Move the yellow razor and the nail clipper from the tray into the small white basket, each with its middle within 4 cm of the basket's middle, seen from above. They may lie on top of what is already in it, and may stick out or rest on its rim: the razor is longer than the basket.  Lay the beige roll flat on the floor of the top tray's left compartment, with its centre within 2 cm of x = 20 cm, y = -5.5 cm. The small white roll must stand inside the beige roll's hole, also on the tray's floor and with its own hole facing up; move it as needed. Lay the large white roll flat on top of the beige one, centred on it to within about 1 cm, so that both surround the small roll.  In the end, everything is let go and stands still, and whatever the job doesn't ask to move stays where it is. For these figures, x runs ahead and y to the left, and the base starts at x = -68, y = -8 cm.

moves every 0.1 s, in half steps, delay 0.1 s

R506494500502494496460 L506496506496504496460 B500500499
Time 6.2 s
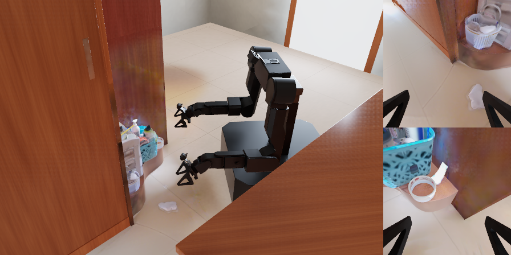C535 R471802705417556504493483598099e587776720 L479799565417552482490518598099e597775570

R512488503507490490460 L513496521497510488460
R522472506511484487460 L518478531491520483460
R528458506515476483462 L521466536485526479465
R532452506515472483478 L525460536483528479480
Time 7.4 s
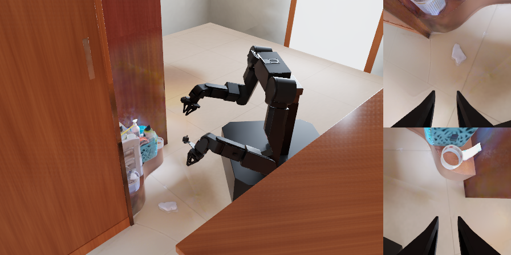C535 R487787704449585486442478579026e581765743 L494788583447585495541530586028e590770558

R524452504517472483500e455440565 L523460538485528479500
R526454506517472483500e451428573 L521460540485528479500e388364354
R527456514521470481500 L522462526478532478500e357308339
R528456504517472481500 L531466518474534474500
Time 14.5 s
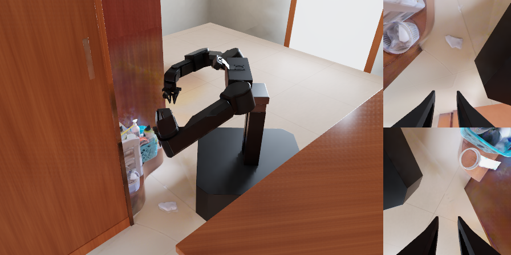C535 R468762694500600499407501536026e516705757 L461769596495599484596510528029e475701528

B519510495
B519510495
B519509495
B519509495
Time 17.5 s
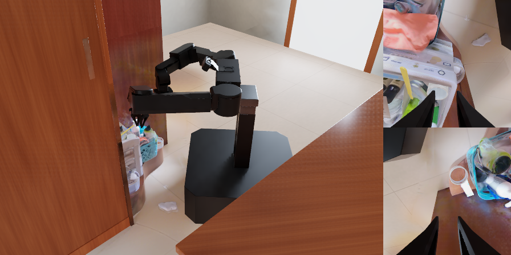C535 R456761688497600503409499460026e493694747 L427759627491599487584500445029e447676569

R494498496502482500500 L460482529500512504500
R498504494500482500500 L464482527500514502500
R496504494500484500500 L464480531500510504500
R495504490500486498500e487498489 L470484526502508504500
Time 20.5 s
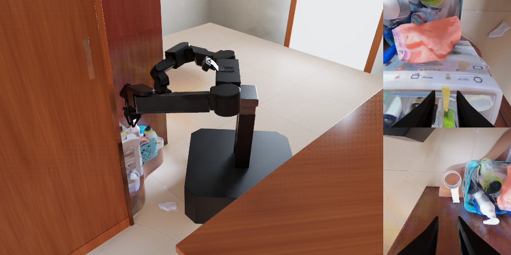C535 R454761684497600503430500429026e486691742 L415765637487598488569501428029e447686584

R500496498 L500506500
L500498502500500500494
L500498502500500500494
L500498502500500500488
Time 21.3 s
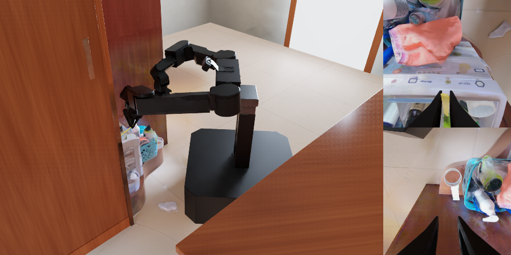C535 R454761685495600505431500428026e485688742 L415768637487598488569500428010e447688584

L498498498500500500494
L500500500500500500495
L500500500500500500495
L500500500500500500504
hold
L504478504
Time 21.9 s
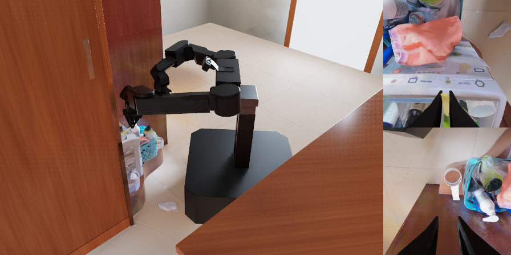C535 R453761685495600505431500428026e485688742 L415768637487598488569500428009e447687585

L510456505
L512446505489504515500
Re498480496 L518452501478508526500
Re496474496 L547474481474512524500
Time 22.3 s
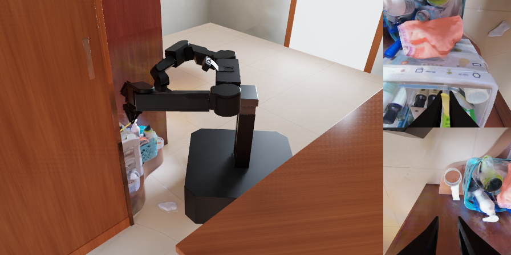C535 R453761685495600504430500428026e485687742 L415760638482597484572502430009e447682585

R500498504 L566484469478514522500
R500502494498494498500 L575496450487516511500
R493504486498490498500 L567502431496512500500e499464436
R489504481498490500500e481484481 L556502422500508498500e501466428
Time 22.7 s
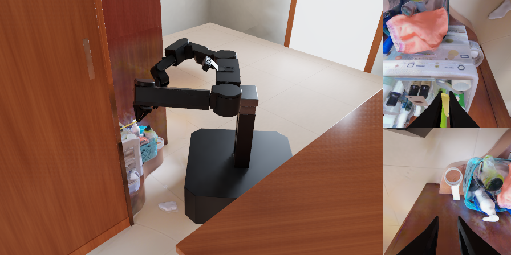C535 R454760686495600505431500427026e485685742 L424757636468591475567503426009e447675584

R488502479498492500500e478472480 L540494441498508502500
R485496483502486502500 L542504447500508500500
R480498473500478502500 L546510438500508500500
R479500459498476500500 L555514426500508500500
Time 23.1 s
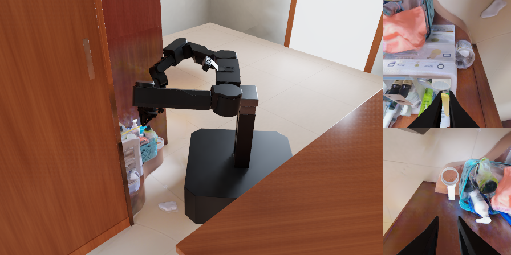C535 R451760683494600505439500421026e482683738 L433757624466591477564505424009e447671573

R485502467496484500500e474478472 L544512445e504494452
R483502467498482500500e474464468 L536528449502508494500e503508456
R478494478506472504500 L524542444502508498500
R481496459498472502500 L523544436502504496500
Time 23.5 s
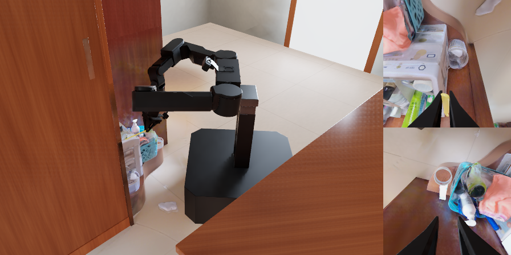C535 R447761678492600504450500413026e477681733 L437760615463591480560507421009e448672564

R485496459498472500500e471452456 L522564446501506492500
R481496465500474500500e470436452 L507570459503508492500
R476492474506472502500 L499576460503504492500e504580450
R487498481502482500500 L495556462e507566453
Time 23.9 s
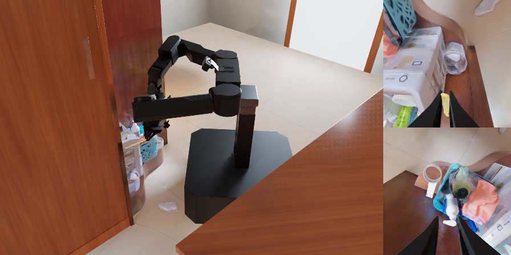C535 R443760670491600501467498406026e472675726 L439771608464592485554508416009e448680556

R489500485502482500500 L488556471504494494500
R482498479502478500500 L476556474504502496500
R476496474504474504500e481460453 L469566466504500498500
R480496479502480502500 L487558465e510552469
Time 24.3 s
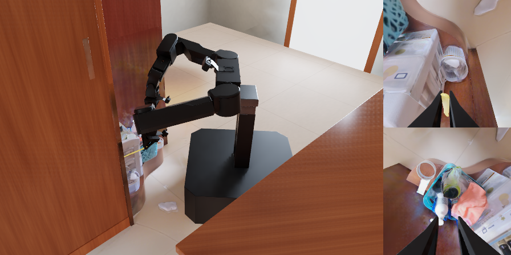C535 R440760664490600499481497402026e468671720 L435782604465593489552509415009e449690551

R483496487504482500500 L489558465500496494500e512552473
R473496486504478502500 L480562471504500496500
R470496476504474502500 L475572462502498496500
R479496486504482502500e490496479 L483552463
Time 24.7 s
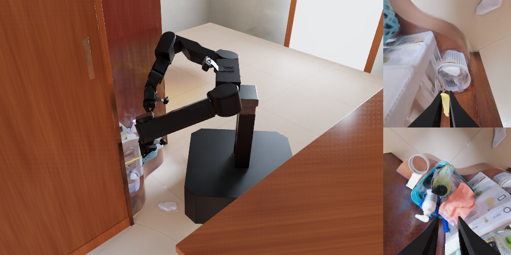C535 R438760660490599497494496400026e466667714 L433792602467594491549509413009e450698548

R473496484504478502500e490498479 L487548463500498496500
R469498464500466500500 L485552465
R463500461504462502500 L493542462e511530483
R461498463508460503500 L502524472e511524481
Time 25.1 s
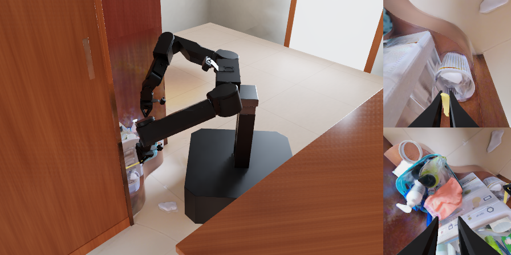C535 R433759653489599494513495401026e464666709 L429800599468595495548511413009e450702548

R457494467506462504500e487500465 L503508484
R458494473506464504500e488512477 L495500488
R464502469504464502500 L495502486
R467504466506460502500 L497502486
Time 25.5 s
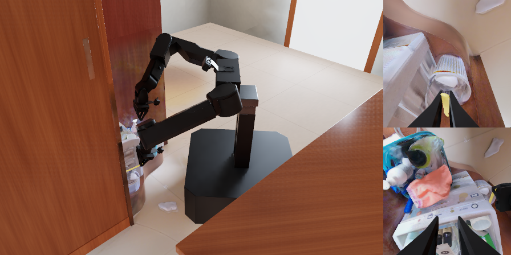C535 R426758643488599491543497410026e461666701 L429803597469595493548509413009e451705547

R463504461508470501500e483520463 L497502488
R458506471508484501500e484530469 L499502492
R465510466502490498500
R472504474506488500500
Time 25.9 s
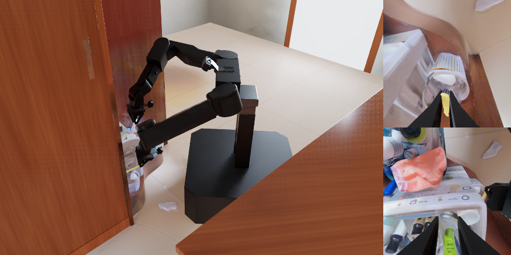C535 R420759634489599489559498419026e458669695 L429803596469595492549509413009e451705546

R473498482506490502500
R477502490506492502500e493518486
R482504495508494501500e493522492
R489508493504496498500
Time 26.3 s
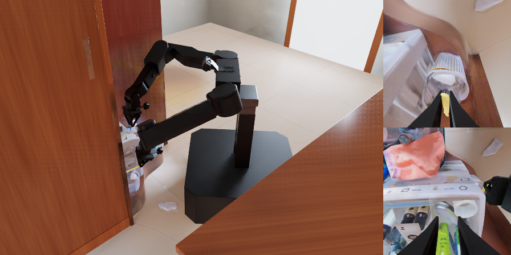C535 R416759628489599489564499423026e456672691 L429803596469595492549509413009e451705546

R490504495506494500500
R486500497506494502500
R488502497508492499500
R490504499508494499500
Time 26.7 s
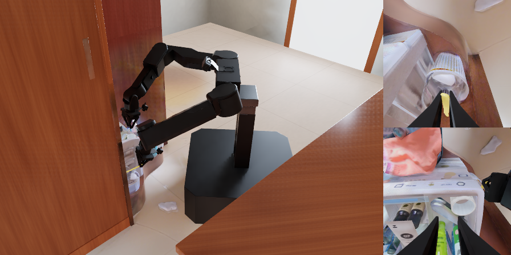C535 R415759626490599488565497424026e456674689 L429803595469595492549509413009e451705546

R490504503508496501500e497510492
R495504508506496500500e498508500
R499504510
R495502514508498499500
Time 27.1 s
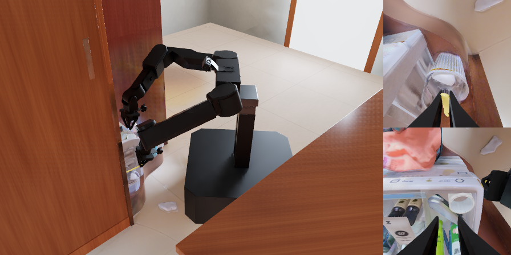C535 R414760624489599488567498426026e455676688 L429803595469595492549509413009e451705546

R497500514508498499500
R495500516508498499500
R497498510
R495500508
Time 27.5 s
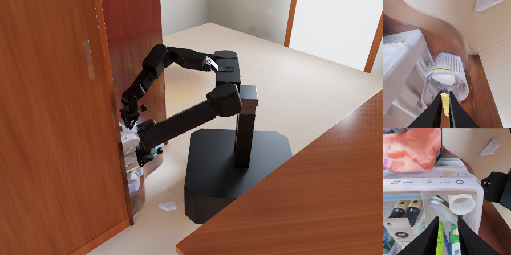C535 R414760624491599489567498426026e455676688 L429803595469595492549509413009e451705546

R496498506
R498498502
hold
hold
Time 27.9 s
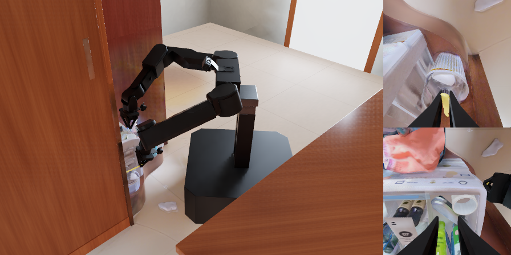C535 R413760625490599490567499426026e455675688 L429803595469595492549509413009e452705546

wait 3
R503510488 L498514498
R504520478 L494526496
R502536478 L491544489
R501552486 L487550489
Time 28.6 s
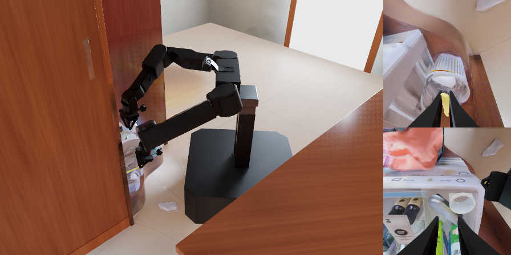C535 R413760622489599491568500427026e455676685 L428806595469595493549510413009e452707546

R500558498 L491548487
R498552500 L494542496
R498530498e498532500 L496524506498504500519e503522512
R502518500e498522506 L498514504498502500519e502516506
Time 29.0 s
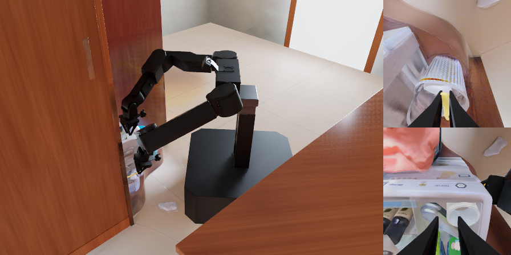C535 R413768622489599492568501427026e454681683 L426813592469595493549509414012e452711547

R504510498496504498500 L499504508502498500513
R502504500 L493496509
R504504498 L495498508
R504504498 L497498510
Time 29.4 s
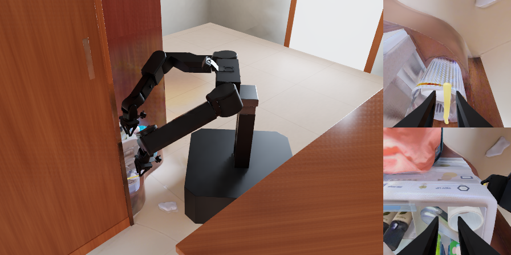C535 R413769621489599492568502427026e454683682 L427815592469595492549509413026e453713547

R504506498498500498494 L496498504
R504506500498500498494 L496498506
R502504502500502498488 L498498506
R500502502500502500489 L500500506
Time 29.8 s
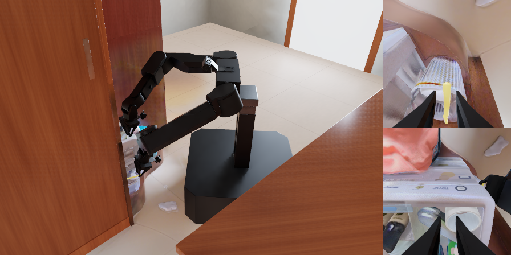C535 R413770621489599491568501427018e454683682 L426815592469595492549509413026e453713547

R500500502500500500491 L500500506
R500502502500500498494 L500500506
R498500504500500500495
R500500502500500500495
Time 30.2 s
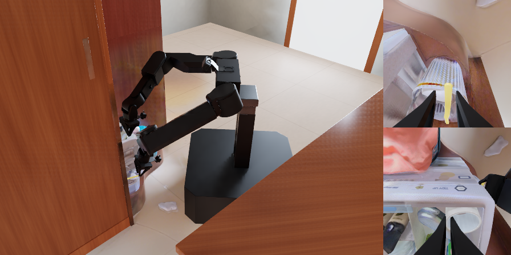C535 R413770621490599491568500427006e454683683 L426815592469595492549509413026e453713547

R500500502500500500495
hold
R500502500500500500504
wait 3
R498484500
R498468500
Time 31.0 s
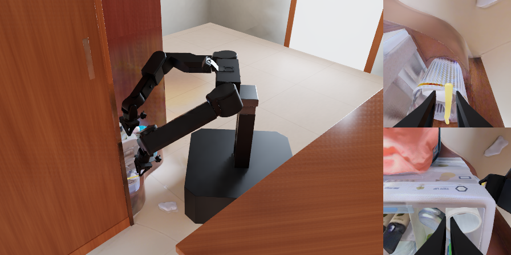C535 R413770621490599491568500426005e454683683 L426815592469595492549509413026e453713547

R494446498
R492428497
R498432502 L504478500
R505442510 L508456501
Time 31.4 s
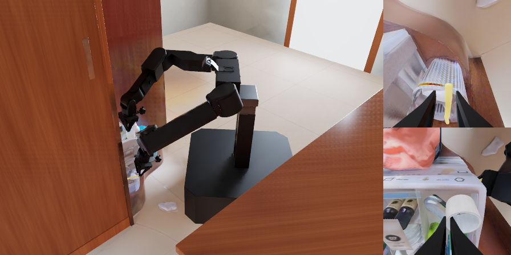C535 R412761621490599491567500426005e455678685 L427815592469595492550509414026e453712547

R522466524 L508430505502500500500
R530480532500500502500 L510418503504496500500
R539492537 L510418495504494502500e510470451
R530494524 L510446495e509484461
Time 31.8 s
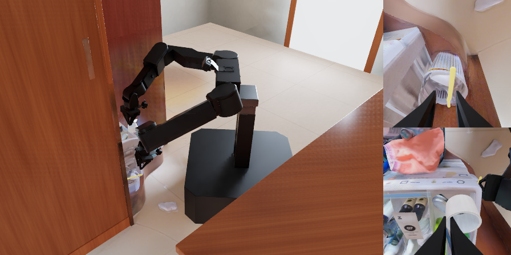C535 R416756627490599491566500425005e456674691 L428803594470595491552508415026e452707544

R534492530500498500500 L512448501506490500519
R541492543 L516436503506480498519
R552494558500500500500 L506420504508478501511
R535496540 L498444498506486504500
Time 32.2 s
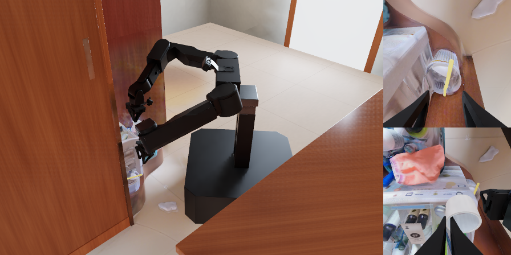C535 R422755634489599490566499425005e459672699 L432792596473596491561509422044e454704540

R539496533 L502448498506486504500
R543496541502500500500 L514440497506480500500
R554496558 L512420503508478501500
R553496564 L500420506508476501500
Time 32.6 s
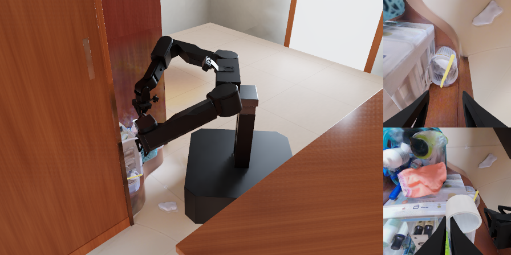C535 R430754642490599490565499424005e463670709 L433781598475596491572512432044e454699536

R554496558502500500500 L499430510508478501500
R550494552 L497440508506478502500
R546496547e532504552 L485442515508472501500
R539496541e532508548 L470442526508466501500
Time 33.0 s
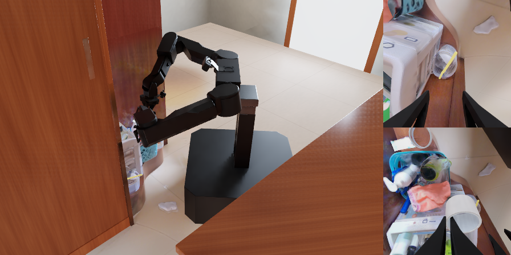C535 R439754654490599491563499423005e469669720 L433768601478597492584514448044e454692535

R526500520 L473462518504480504500
R514502503 L458478525504482506500e486460533
R504500496 L448488532506474504500e481462545
R504500494 L442484524500476504500
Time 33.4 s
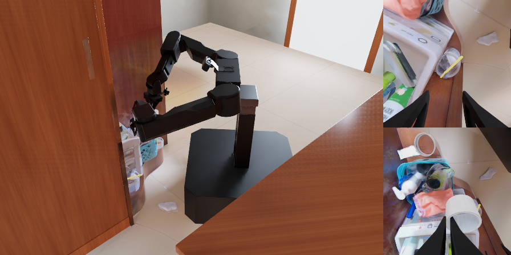C535 R442754659490599491563499422005e473670726 L428762607480598494592517465044e452688538

R504500494 L444496526502478502500
R504500494 L446504524502478502500
R504502496 L448504524502480502500e487488547
R502502496e500512504 L459502521502484502500e489484541
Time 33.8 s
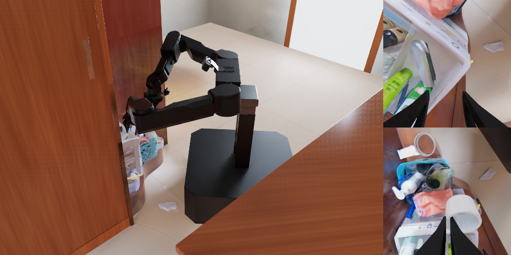C535 R442754659490599491563499422005e473670726 L418760613480598494596518479044e449685547

Re500514504 L462502507496488502500
R502502498 L476500500498492502500
L478502500498494502500
L482504501500494502500
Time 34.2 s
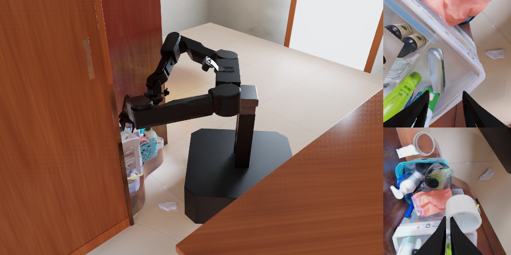C535 R443754658490599491564499423005e472671726 L413760617480598494597519486044e448683553

L480504505500492502500e496486522
L484504505500494500500e498484522
L480500499496496502500
L480498501498494502500
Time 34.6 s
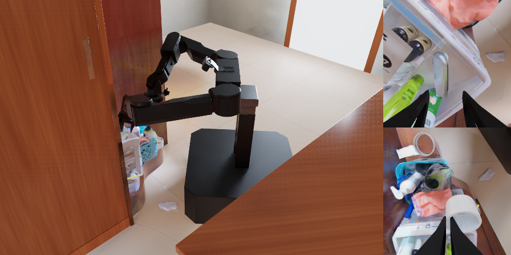C535 R443754658490599491564499423005e472671726 L411761619481598494598519490044e447682556

L482500499498494502500
L490502499
L494502496
L498502494
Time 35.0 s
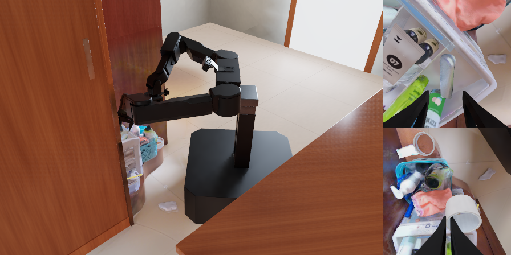C535 R443754658490599491564499423005e472671726 L409761620480598494598519493044e447682558

L498502494
L498502494
L498502494
L498502494
L498500496
L498500496
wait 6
R500502500500502500490 L496518496
L494536494500502500500
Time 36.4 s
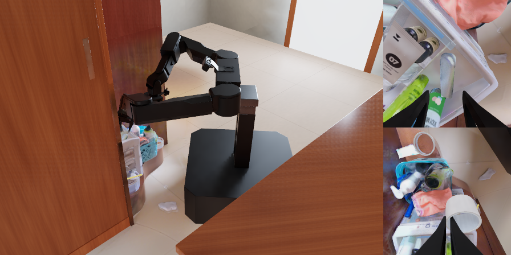C535 R443754658490599491564500423005e472671726 L408761619480598493598520493044e447682558

L493554490
L500570494500504496500
L506570498498504496500
L504560502
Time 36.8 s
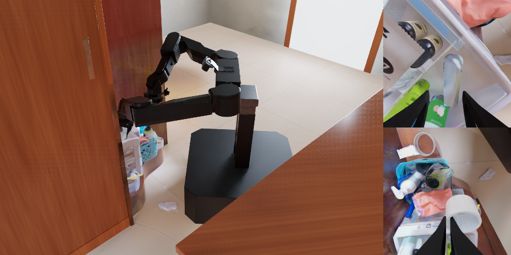C535 R443754658490599491563500423005e472671726 L405768617479598494598521492044e447685559

L505534508
L506520506
L508514505500502498460
L509514507500502498460
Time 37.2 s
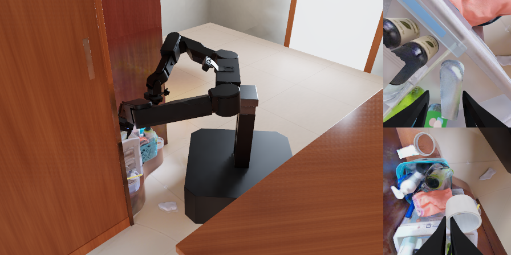C535 R443754658490599491563500423005e472671726 L405772617479598493598521492038e447688560

L508512505500502498469
L509512507500500498477
L509512507500500498477
L509512507502502498477
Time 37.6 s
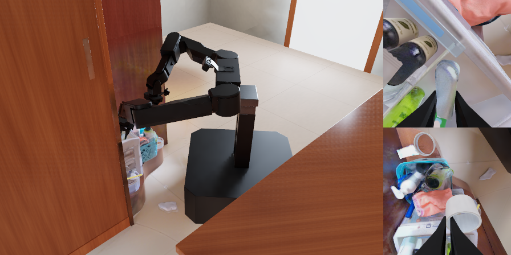C535 R443754658490599491563500423005e472671726 L405773617479598493598520491024e447688560

L508512505
L508512503
L509492507
L509472509
L517446517
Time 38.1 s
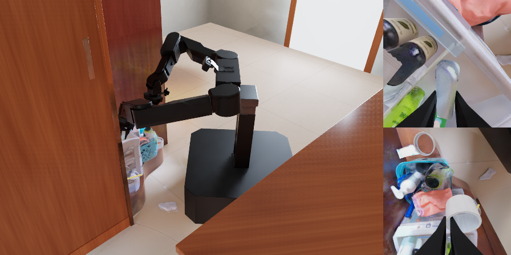C535 R442754658490599491563500423005e472671726 L405773617479598493597520491024e447688560

L524426526
L520424529504504502490e503464486
L527438516504504504490
L542454503504504500490
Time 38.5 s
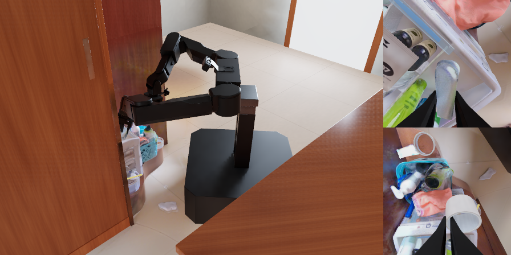C535 R442754658490599491563500423005e472671726 L409764620480598491598519492024e447684559

L553462482504520500490
L544466467504532504490
L546476448502536504490e519468430
L554484442502536504490e523474426
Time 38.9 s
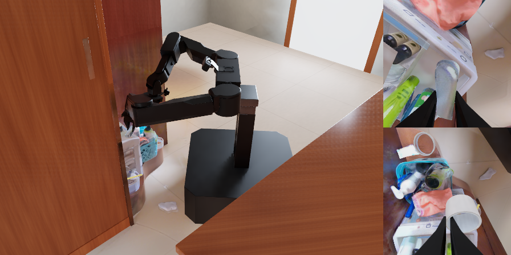C535 R442754658490599491563500423005e472671726 L417760618479598496596519478024e448681552

L539486455500526504490
R487502485 L541492457500526500490
R472502472500498500496 L543494453500534502490
R453504455 L540500445502532502490
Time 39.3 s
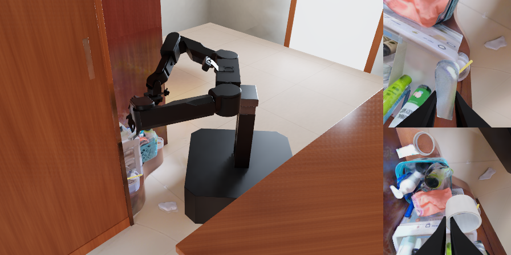C535 R442754657490599491564500423005e471672725 L425760610477597502588521458024e451679542

R438504451500500502496 L526504450502526502490
R434504449 L523506462502524502490
R434504451500500500496 L519520466500520502490
R434504453 L515532463500514500490
